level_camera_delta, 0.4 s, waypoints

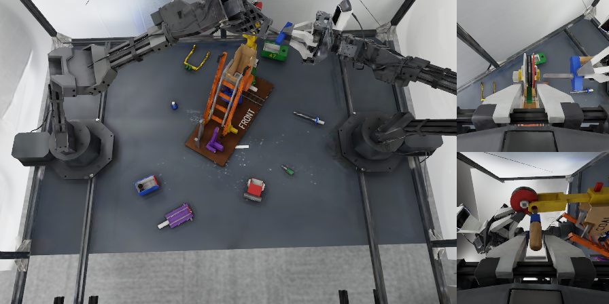R 137 656 516, -96 2 28, 1 100 -1, 20. L 38 625 542, 35 74 58, 86 0 -51, 16. Camera 968, -1 95 30, 100 1 0

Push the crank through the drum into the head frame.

R500500500500500500480 L501505499500501499484
